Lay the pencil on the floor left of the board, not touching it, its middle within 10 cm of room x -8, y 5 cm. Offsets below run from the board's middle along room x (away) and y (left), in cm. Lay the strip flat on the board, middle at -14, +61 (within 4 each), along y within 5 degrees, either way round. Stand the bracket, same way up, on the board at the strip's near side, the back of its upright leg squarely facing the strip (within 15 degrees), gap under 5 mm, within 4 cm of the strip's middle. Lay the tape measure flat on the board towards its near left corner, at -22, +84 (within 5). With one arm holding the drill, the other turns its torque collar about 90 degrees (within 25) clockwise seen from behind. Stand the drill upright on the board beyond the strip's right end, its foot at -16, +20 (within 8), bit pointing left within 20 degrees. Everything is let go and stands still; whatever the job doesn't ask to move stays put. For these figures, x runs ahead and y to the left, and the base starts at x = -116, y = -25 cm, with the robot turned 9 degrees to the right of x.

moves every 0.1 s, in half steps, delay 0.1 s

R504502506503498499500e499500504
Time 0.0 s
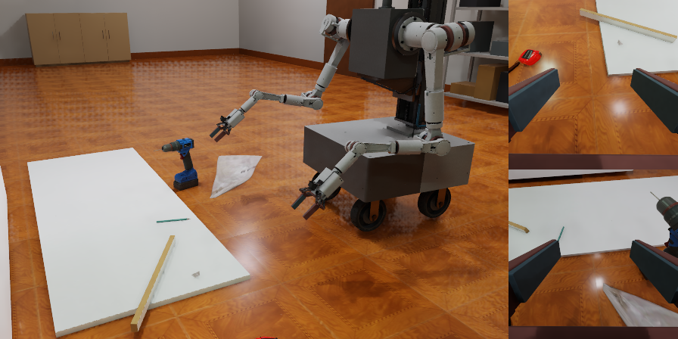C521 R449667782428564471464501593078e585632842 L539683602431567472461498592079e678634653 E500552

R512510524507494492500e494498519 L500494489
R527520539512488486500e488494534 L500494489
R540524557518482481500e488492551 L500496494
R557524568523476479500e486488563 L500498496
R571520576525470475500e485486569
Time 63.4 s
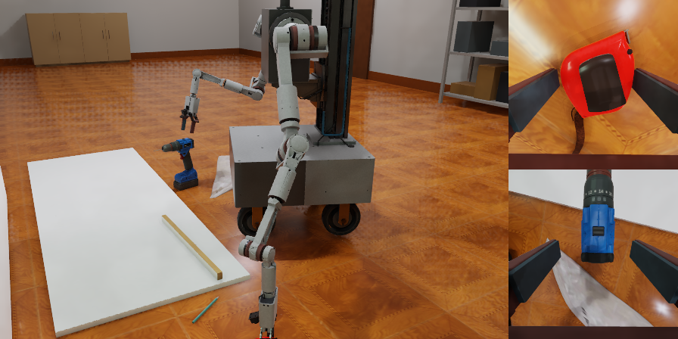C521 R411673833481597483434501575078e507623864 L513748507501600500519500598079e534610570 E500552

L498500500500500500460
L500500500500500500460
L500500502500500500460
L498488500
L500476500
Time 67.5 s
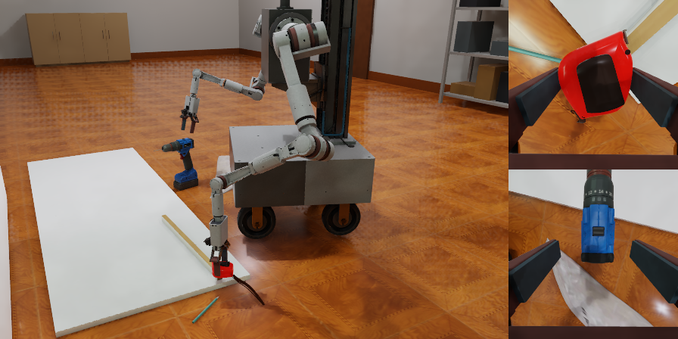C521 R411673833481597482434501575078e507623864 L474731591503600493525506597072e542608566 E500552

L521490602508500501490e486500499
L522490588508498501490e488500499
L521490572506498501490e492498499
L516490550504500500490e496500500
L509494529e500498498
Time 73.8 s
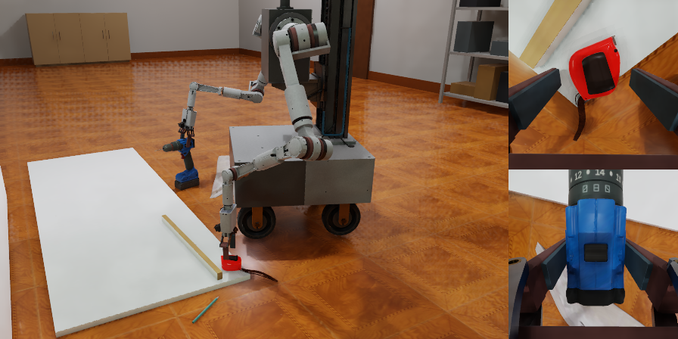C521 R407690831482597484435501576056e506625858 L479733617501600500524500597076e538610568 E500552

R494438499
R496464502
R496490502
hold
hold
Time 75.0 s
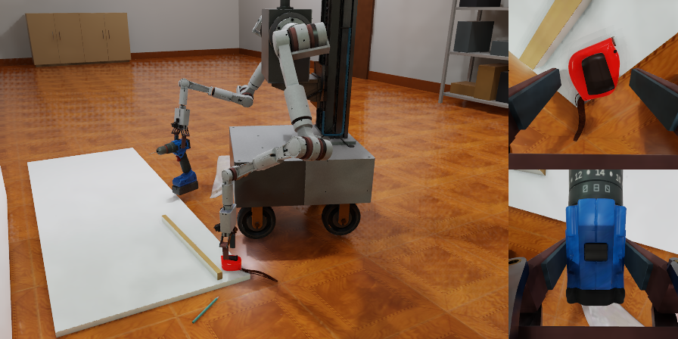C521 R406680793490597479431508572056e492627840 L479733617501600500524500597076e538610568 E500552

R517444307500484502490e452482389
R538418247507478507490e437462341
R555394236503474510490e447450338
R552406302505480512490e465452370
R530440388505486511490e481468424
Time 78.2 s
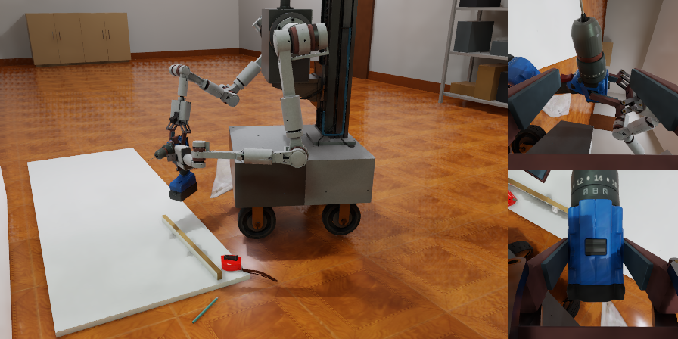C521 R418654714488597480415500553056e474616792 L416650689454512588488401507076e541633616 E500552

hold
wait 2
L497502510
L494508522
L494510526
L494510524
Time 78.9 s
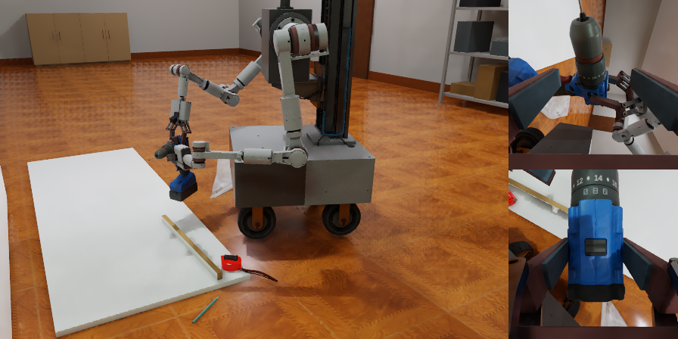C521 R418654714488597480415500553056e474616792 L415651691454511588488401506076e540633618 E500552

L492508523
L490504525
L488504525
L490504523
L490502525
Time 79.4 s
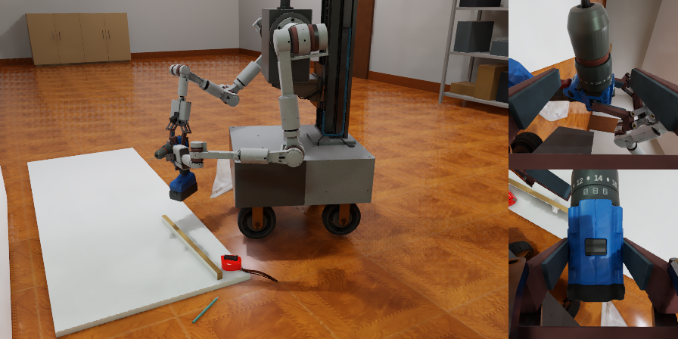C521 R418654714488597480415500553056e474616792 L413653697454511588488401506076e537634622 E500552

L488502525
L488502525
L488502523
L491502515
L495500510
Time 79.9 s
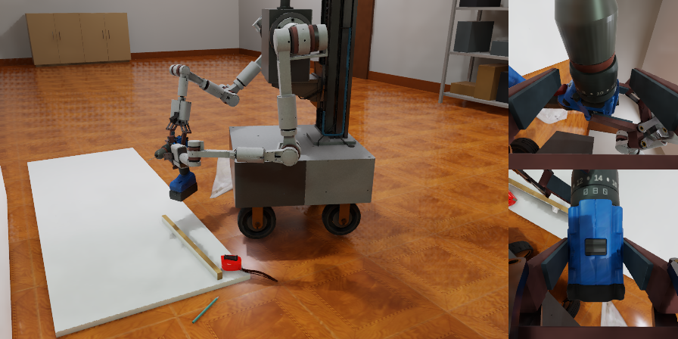C521 R418654714488597480415500553056e474616792 L410654703454511588488401506076e534634625 E500552

L497500506500500500460
L500500502500500500460
L500500500500500500460
L500500500500500500460
L500500500500500500460
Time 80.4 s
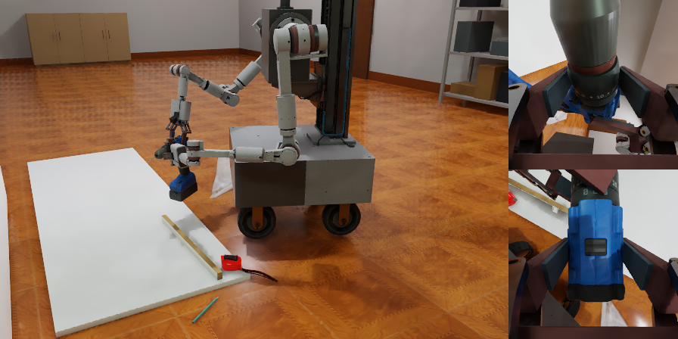C521 R418654714488597480415500553056e474616792 L409654704454511588488401506053e534634626 E500552

L500500500500500500460
L500500500491500485490
L500502500483500472490
L502500500479502472490
L500500498479502470490
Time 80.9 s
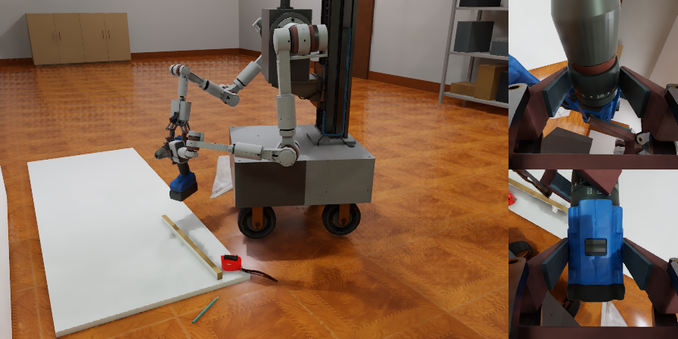C521 R418654714488597480415500553056e474616792 L409654704456525586474405514053e531634623 E500552

L500496500481500470490
L500498502481500472490
L498498500481502472490
L498496500481502470490
L496494500481500470490
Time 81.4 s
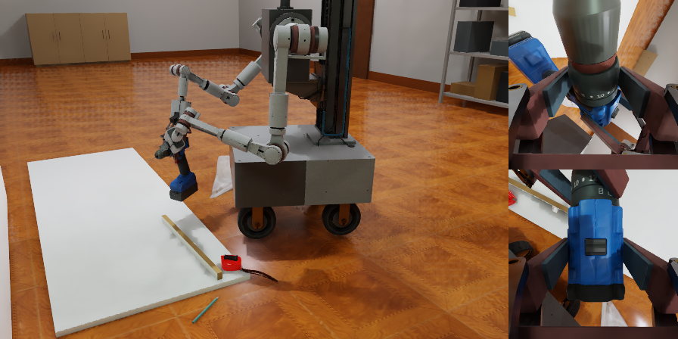C521 R418654714488597480415500553056e474616792 L410655704469553579447421532053e518631620 E500552

L496496502481500472490
L496496502481500472490
L496496500481500470490
L498496502481500468490
L496494502481498470490
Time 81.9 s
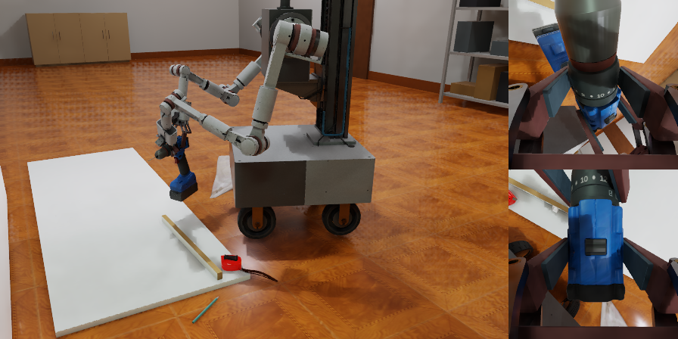C521 R418654714488597480415500553056e474616792 L410656704489573567428447546053e498624622 E500552

L496494500481498470490
L498496500481500468490
L496494502481500470490
L496494502481498470490
L496494502481498468490
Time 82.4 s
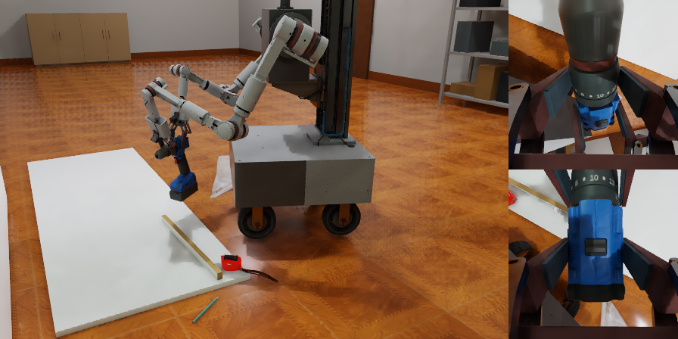C521 R418654714488597480415500553056e474616792 L411656703513585552418480553052e478611630 E500552

L496494502479498468490
L498496502479498468490
L498496500479498468490
L498494502488496483523e460446518
L496492502496496498523e489484493
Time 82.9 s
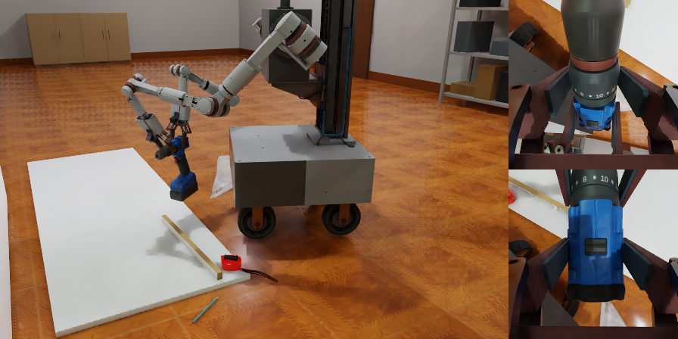C521 R418654714488597480415500553056e474616792 L411656703538585536417514554052e461593641 E500552

L500500498500500500520
L500500500500500500505
hold
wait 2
L494490495
L491478491
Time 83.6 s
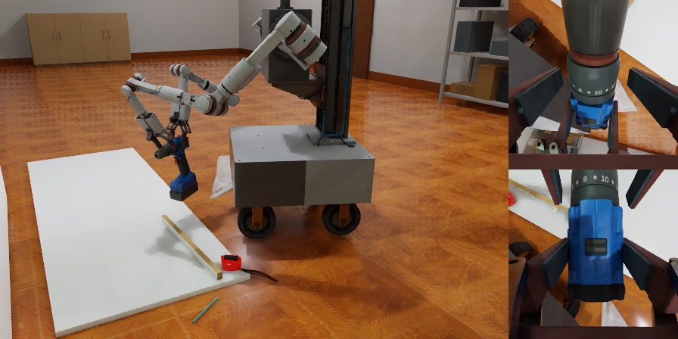C521 R418654714487597480416500554056e474616792 L412656704539585536417516553073e460592640 E500552

L489476491
L489476491
L489476491e486478483
L491480491e486478481
L489482487
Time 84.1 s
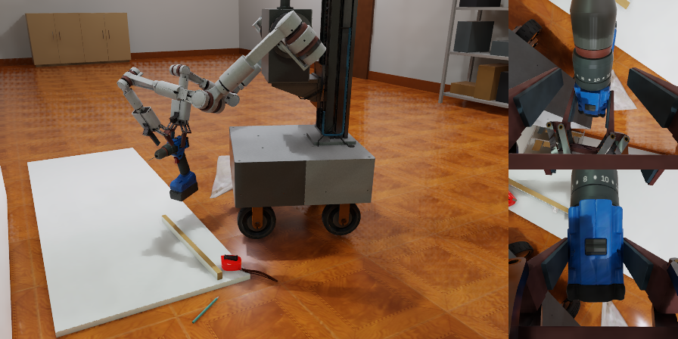C521 R418654714487597480416500553056e474616792 L409649702539585536417515553073e457587638 E500552

L489478491
L489476491
L489476491
L489476491
L491480493e489478487
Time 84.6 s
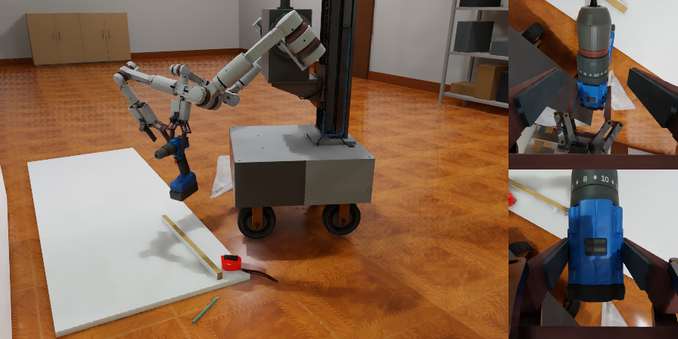C521 R418654714487597480416500553056e474616792 L406645699538585535417516553073e455584637 E500552

L494490495e493486487
L498498496
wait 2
R498502500e500500500
R491504505500496500490e498500502
R483508510502490500490e494498503
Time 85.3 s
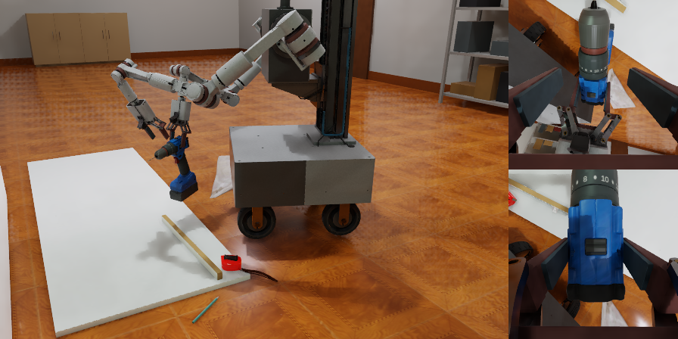C521 R417654714488597480415500553056e474616792 L405642699539585536417515553073e453581635 E500552

R474512516504488500490e490494503
R470516523504484500490e488494505
R465518527504480498490e485492507
R461522533506478499490e482488504
R457522534506474499490e481488506
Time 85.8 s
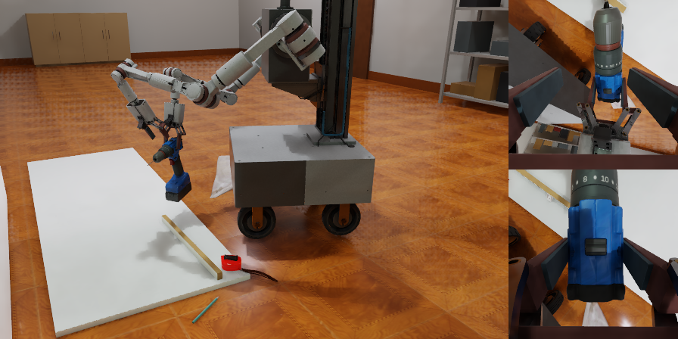C521 R410659720491598482407499538056e471615793 L405642699539585536417515553073e453581635 E500552

R456524538504472498490e479486508
R456524540502472498490e481488510
R458526540502470498490e479486508
R460526541502468496490e477484508
R464524541500468496490e477482508
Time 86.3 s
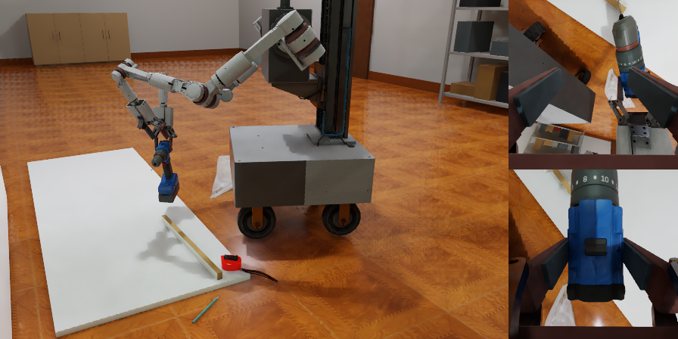C521 R398666730498599483400500508056e466611796 L405642699539585536417515553073e453581635 E500552

R466522541498468498490e479484510
R470524539498468498490e479484510
R474522538498470498490e479482510
R477520534496470498490e481484508
R481518530494472497490e481484506
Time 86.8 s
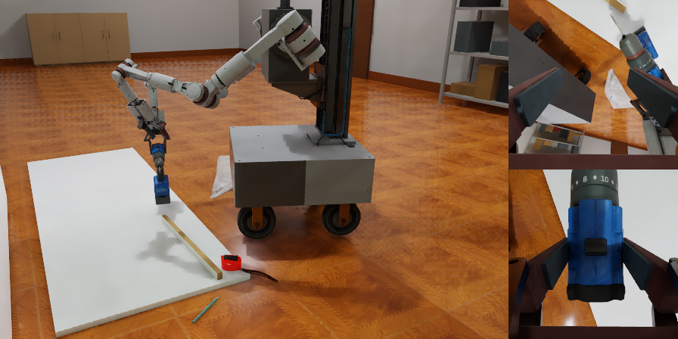C521 R391672739506598482402502479056e460608798 L405642699539585536417515553073e453581635 E500552

R486516525494476497490e483486508
R488514523496478498490e483486507
R490510519496482498490e488488505
R493508513496486500490e491492505
R495506512496488500490e493494505
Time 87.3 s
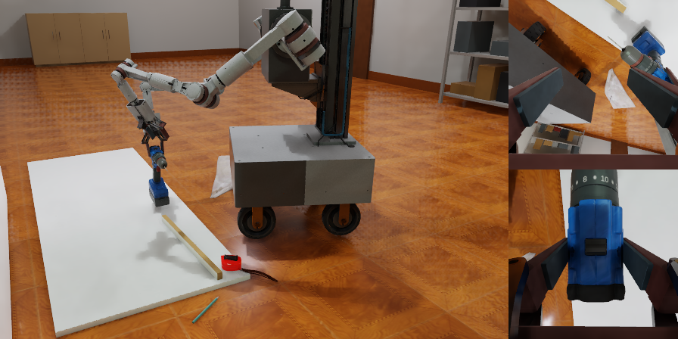C521 R387676746512597479410502455056e456604799 L405642699539585536417515553073e453581635 E500552

R497504508498494500490e496496502
Re498498500
hold
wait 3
R498508498
R497516494
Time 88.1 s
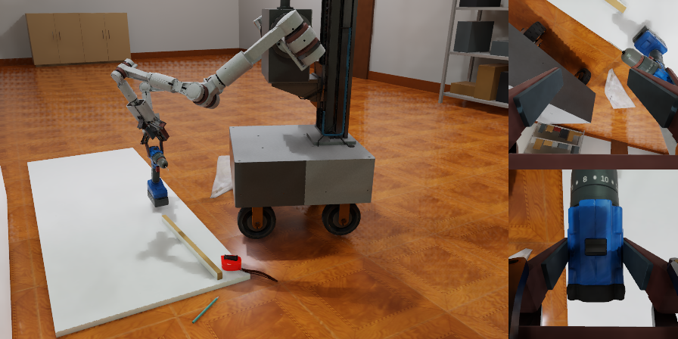C521 R386677747513597479412501452056e456603800 L405642699539585536417515553073e453581635 E500552

R498518496
R498518498
R500518500
R502518500
R500520500
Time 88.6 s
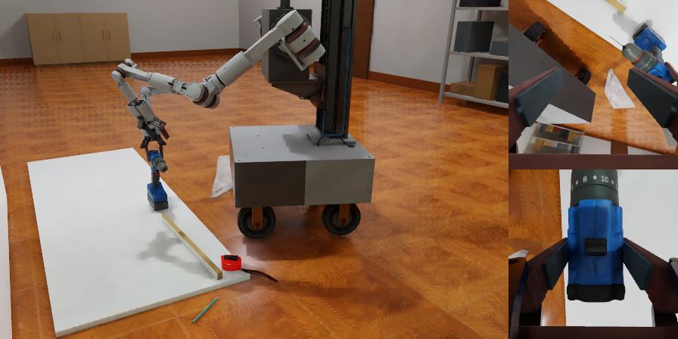C521 R385682747513597478412501452056e455603799 L405642699539585536417515553073e453581635 E500552

R500520498
R500516498
R500512500
R500506502500498500524
R500504502500498500523
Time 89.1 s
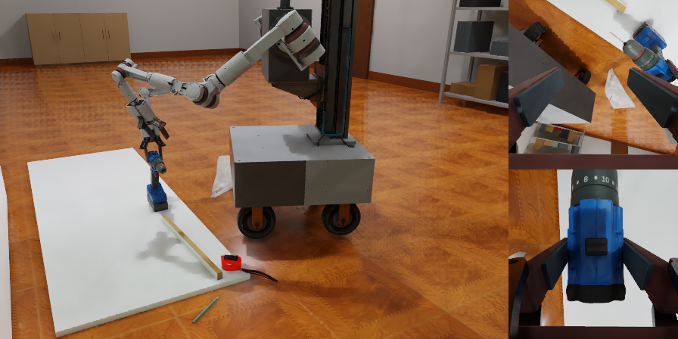C521 R385683746513596477412500453056e455602799 L405642699539585536417515553073e453581635 E500552

R504506502502500500520
R502502502502500500506
hold
hold
hold
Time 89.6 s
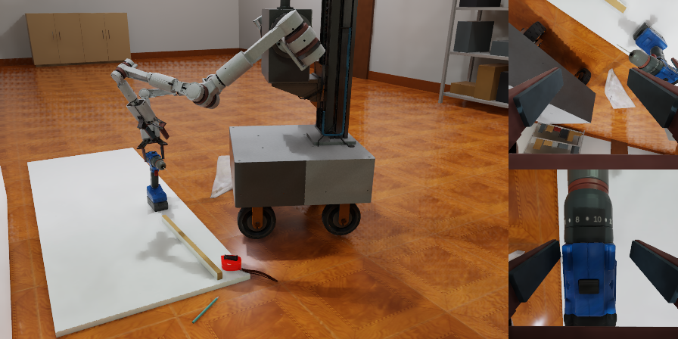C521 R385684746513597478413500452078e455602799 L405642699539585536417515553073e453581635 E500552

R495456510
R488412519
R484400525
R482400524
R489444513
R494486503
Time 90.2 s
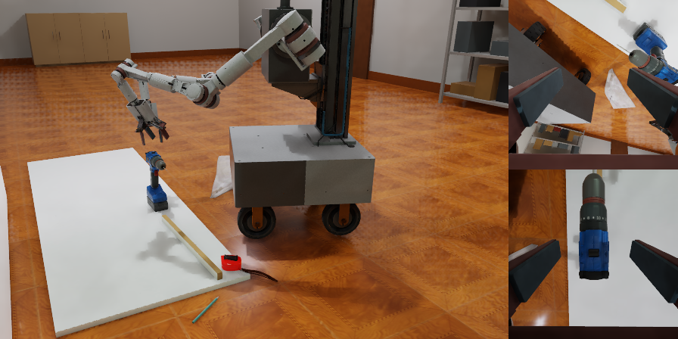C521 R382664750513597478413501451078e452600801 L405642699539585536417515553073e453581635 E500552

hold
hold
hold
hold
hold
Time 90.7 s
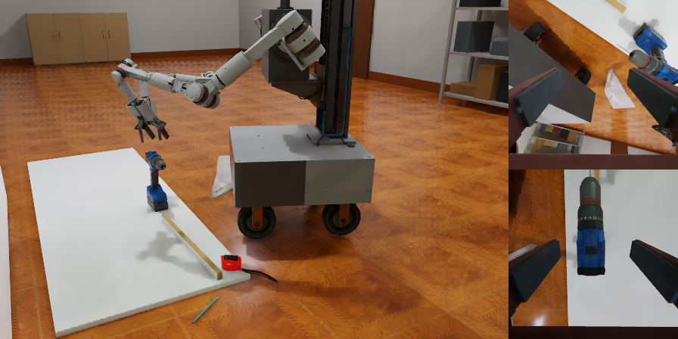C521 R382662750512597478413500451078e451599802 L405642699539585536417515553073e453581635 E500552

hold
hold
hold
hold
hold
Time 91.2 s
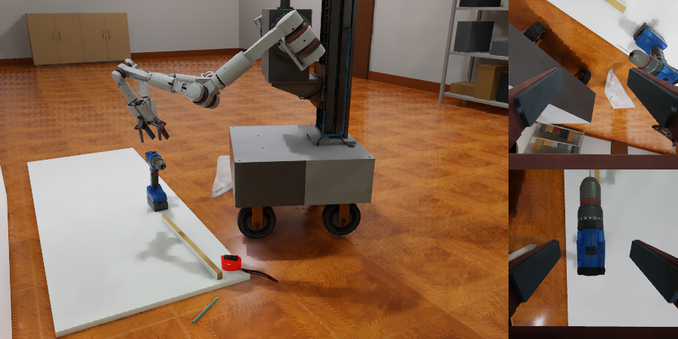C521 R382662750512597478413500451078e451599802 L405642699539585536417515553073e453581635 E500552

hold
hold
hold
hold
hold
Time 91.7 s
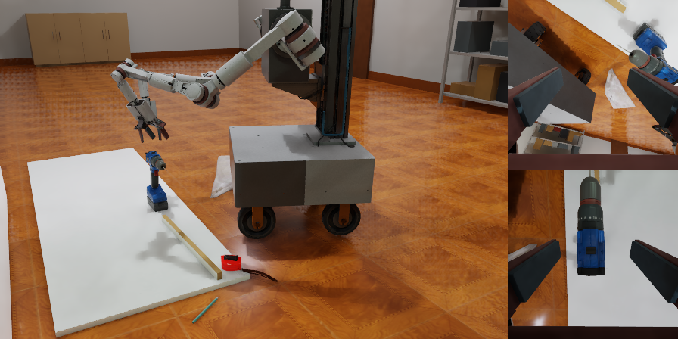C521 R382662750512597478413500451078e451599802 L405642699539585536417515553073e453581635 E500552

done
